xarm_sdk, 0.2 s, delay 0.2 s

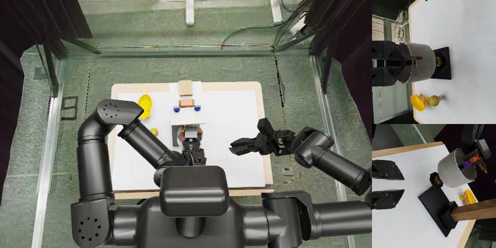R 309 -204 154, 7 74 -67, 86 -39 -34, 20. L 311 -16 255, 68 1 -74, 3 100 4, 12. Camera 3 16 1334, 34 -1 -94, -2 -100 1
right.set_servo_cartesian([309.4, -204.2, 154.4, -152.9, -41.2, 47.0])
right.set_gripper_position(154)
left.set_servo_cartesian([311.0, -16.4, 255.1, 176.7, 42.4, 176.3])
left.set_gripper_position(96)

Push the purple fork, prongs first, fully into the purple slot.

right.set_servo_cartesian([309.0, -204.3, 154.1, -152.8, -41.0, 46.9])
right.set_gripper_position(158)
left.set_servo_cartesian([315.7, -11.7, 268.6, 177.7, 43.8, 179.2])
left.set_gripper_position(0)
